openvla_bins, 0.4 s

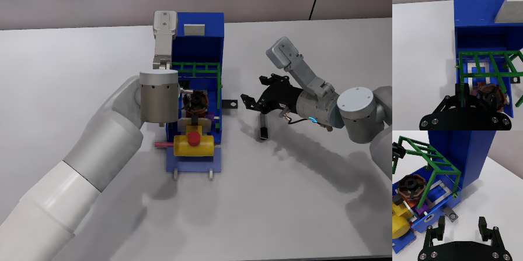R 124 -84 1060, -60 -25 76, 68 -66 33, 52. L -55 -96 1044, 1 -18 98, 100 2 -1, 4. Camera 1039, 0 -45 -89

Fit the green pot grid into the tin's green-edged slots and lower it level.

128 128 128 128 128 128 190 128 143 131 167 128 126 0
